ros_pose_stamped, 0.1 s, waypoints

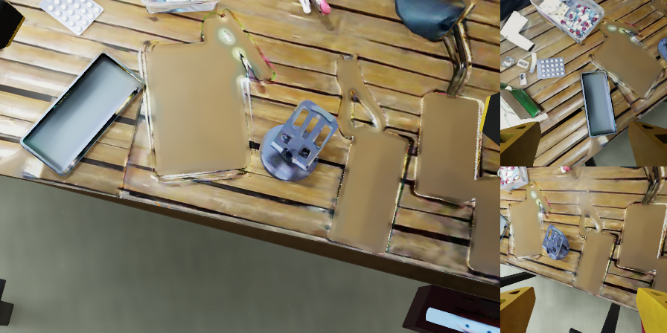R 277 -314 262, 34 38 -86, 15 -93 -35, 75. L 290 235 257, 42 -40 -81, -55 -83 12, 66. Camera 0 3 846, 28 -8 -96, 17 -98 13
right_pose: {position: {x: 0.2772, y: -0.3144, z: 0.2621}, orientation: {x: -0.964, y: -0.042, z: -0.185, w: 0.187}}
right_gripper: {position: 0.0750}
left_pose: {position: {x: 0.2898, y: 0.2351, z: 0.2572}, orientation: {x: 0.916, y: -0.259, z: 0.270, w: 0.143}}
left_gripper: {position: 0.0656}

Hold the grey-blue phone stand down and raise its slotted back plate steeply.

right_pose: {position: {x: 0.2845, y: -0.2979, z: 0.2521}, orientation: {x: -0.946, y: -0.063, z: -0.188, w: 0.257}}
right_gripper: {position: 0.0745}
left_pose: {position: {x: 0.2967, y: 0.1957, z: 0.2472}, orientation: {x: 0.874, y: -0.344, z: 0.280, w: 0.200}}
left_gripper: {position: 0.0590}
